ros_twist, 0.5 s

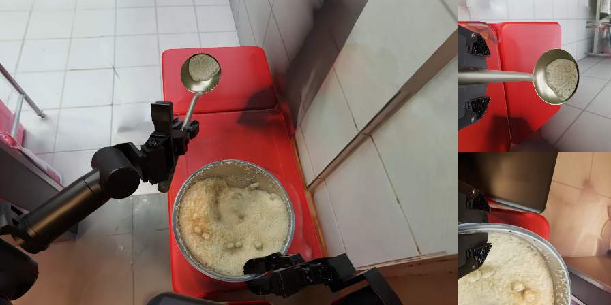R 197 -122 110, 0 65 -76, 98 16 14, 12. L 636 53 187, 80 -24 -55, -18 -97 16, 20. Camera 154 4 931, 45 -10 -89, -5 -100 8

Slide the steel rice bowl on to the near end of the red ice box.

right_twist: {linear: {x: -0.058, y: -0.011, z: 0.000}, angular: {x: 0.03, y: 0.01, z: 0.01}}
right_gripper: {position: 0.000}
left_twist: {linear: {x: 0.065, y: -0.027, z: -0.099}, angular: {x: 0.25, y: 0.11, z: -0.04}}
left_gripper: {position: 0.000}
